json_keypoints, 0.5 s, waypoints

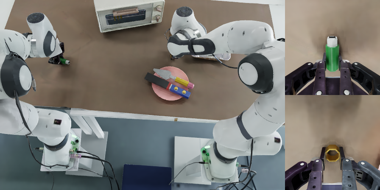R 486 -144 5, 0 0 -100, -100 -6 0, 26. L 402 466 13, 0 1 -100, -98 21 0, 26. Camera -223 -1 1111, 38 1 -92, 7 -100 2
{"right": {"points": [486.4, -144.2, 125.3, 509.5, -142.2, 5.3, 463.3, -145.1, 5.3]}, "left": {"points": [402.1, 465.0, 133.4, 379.8, 471.0, 13.4, 425.1, 461.2, 13.4]}}

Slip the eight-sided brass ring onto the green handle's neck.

{"right": {"points": [484.4, -143.7, 141.4, 494.6, -142.0, 21.5, 474.6, -143.4, 21.4]}, "left": {"points": [401.3, 463.2, 148.1, 391.9, 466.1, 28.0, 411.7, 462.0, 28.1]}}
